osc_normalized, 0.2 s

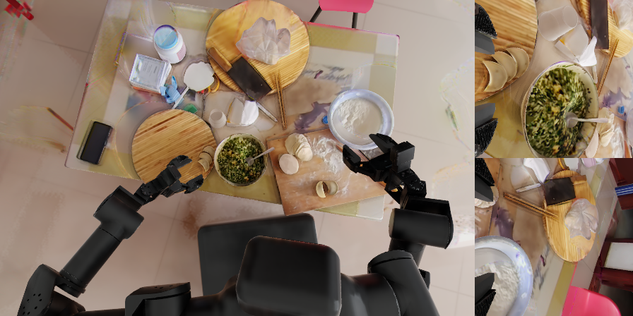R 372 -331 258, 78 21 -58, 26 -97 0, 82. L 362 208 107, 37 -62 -69, -88 -47 -4, 59. Camera 221 68 1149, 15 -2 -99, -13 -99 0

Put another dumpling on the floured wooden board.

[0.000, 0.000, 0.000, 0.000, 0.000, 0.000, -1.00, 0.012, 0.021, -0.136, -0.010, 0.007, 0.023, -0.44]
